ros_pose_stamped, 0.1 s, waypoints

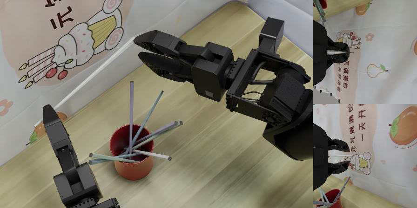R 477 -103 307, 96 19 -21, -20 -4 -98, 35. L 514 84 294, 91 -41 7, -5 7 100, 3. Camera 166 218 949, 30 -35 -89, -76 -65 0
right_pose: {position: {x: 0.4768, y: -0.1032, z: 0.3071}, orientation: {x: -0.602, y: 0.491, z: -0.399, w: 0.487}}
right_gripper: {position: 0.0352}
left_pose: {position: {x: 0.5142, y: 0.0843, z: 0.2944}, orientation: {x: 0.564, y: 0.380, z: 0.385, w: 0.624}}
left_gripper: {position: 0.0029}

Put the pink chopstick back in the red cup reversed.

right_pose: {position: {x: 0.4898, y: -0.1004, z: 0.3034}, orientation: {x: -0.606, y: 0.487, z: -0.394, w: 0.490}}
right_gripper: {position: 0.0341}
left_pose: {position: {x: 0.5135, y: 0.0815, z: 0.2940}, orientation: {x: 0.570, y: 0.373, z: 0.386, w: 0.622}}
left_gripper: {position: 0.0000}
